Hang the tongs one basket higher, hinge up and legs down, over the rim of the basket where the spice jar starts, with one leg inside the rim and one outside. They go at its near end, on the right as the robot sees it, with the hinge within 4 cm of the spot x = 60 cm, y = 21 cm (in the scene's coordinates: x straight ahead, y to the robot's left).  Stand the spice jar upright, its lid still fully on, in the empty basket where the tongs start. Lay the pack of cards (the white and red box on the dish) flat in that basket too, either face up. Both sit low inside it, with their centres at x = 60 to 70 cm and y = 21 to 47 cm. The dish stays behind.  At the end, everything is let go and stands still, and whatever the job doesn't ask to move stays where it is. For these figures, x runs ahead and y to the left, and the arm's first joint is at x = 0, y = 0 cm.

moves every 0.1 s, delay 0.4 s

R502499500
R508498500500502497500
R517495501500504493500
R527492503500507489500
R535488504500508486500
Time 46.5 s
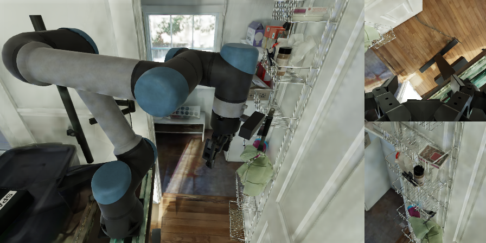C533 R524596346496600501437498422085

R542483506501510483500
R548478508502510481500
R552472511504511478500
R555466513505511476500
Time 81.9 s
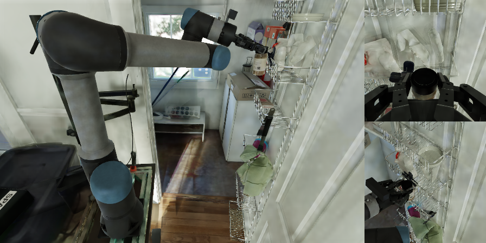C533 R573541426594530482481500402041

R493531498
R497516500
R499508500
R500505501
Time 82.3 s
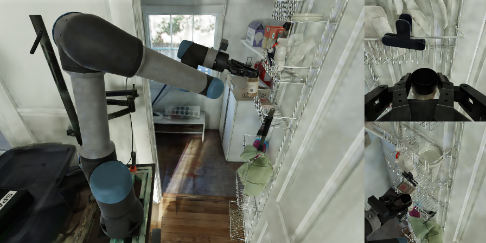C533 R570561426595526482481500402041

R500505501
R500504501
R500504500
R500503500
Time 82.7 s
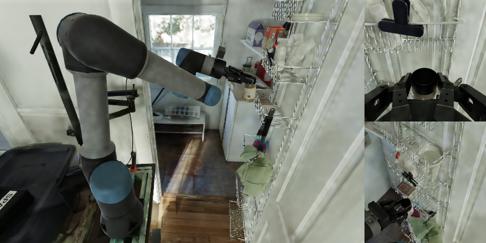C533 R569564426595526482481500402041

R500502500
hold
hold
hold
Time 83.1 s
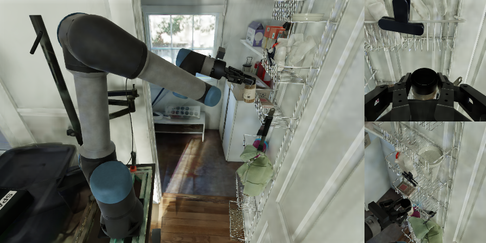C533 R569565426595526482481500402041

R506501500
R511500500500500499490
R516500500
R516499500
R516499500
R516498500500500499490
R517498500
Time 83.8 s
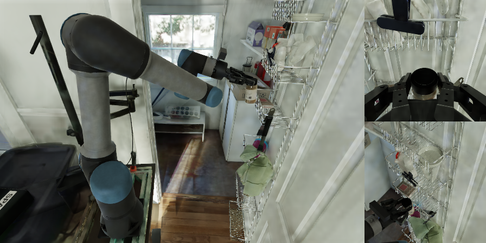C533 R572565426595525481481499402041

R517498500500500498490
R517498500
R517498500
R517497500
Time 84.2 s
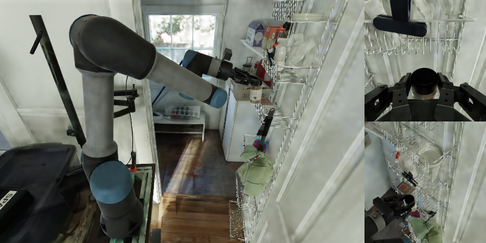C533 R577566426595525481481499402041

R517498500500499499490
R516499501
R516501500
R515503500501500501490
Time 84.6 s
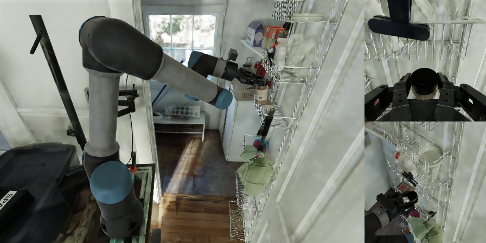C533 R583565426595524481481499402041

R516504500
R515505500501500502490
R515506500
R513508499501500503490
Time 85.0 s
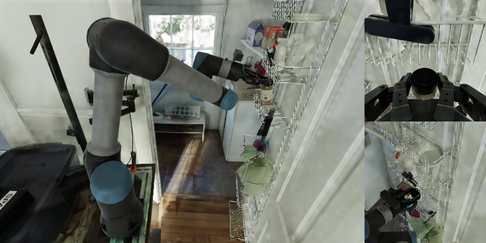C533 R588566426595524482482499402041

R512509500501500503490
R510510499501500504490
R509511499501500504490
R509511498501500504490
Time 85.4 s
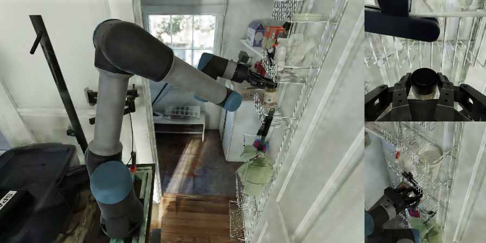C533 R593569426595526482482500402041

R509512498501500504490
R509512498501500504490
R508512499501500504490
R506512499
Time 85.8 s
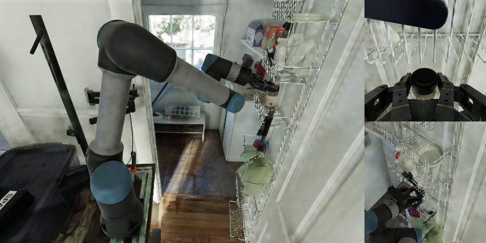C533 R596574426593532482482500402041

R505513499
R504512499500500501490
R503511500
R502508500
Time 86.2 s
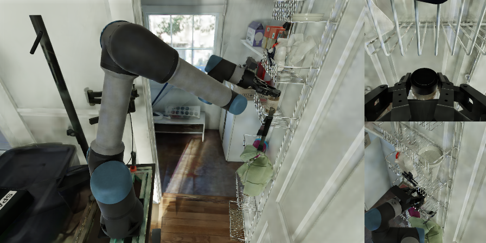C533 R598578425592536483482500402041

R501507500
R501504499
R501503499
R501503499500500501522
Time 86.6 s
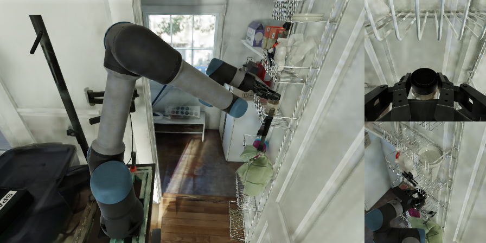C533 R599582425591537483481499402041

R501503500500500501522
R501503500500500501522
R501503500500500501516
hold
